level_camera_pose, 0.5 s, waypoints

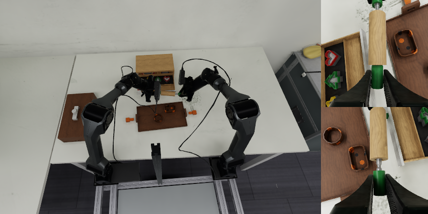R 105 833 551, -51 85 11, 11 -7 99, 16. L -29 836 565, 54 81 23, -10 33 -94, 17. Camera 954, -1 87 49, 100 1 0
R526708388449585511511493599016 L493709391554581523490533406017

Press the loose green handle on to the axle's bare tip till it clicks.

R524708388450586512511493599000 L493709391554581522490533406001
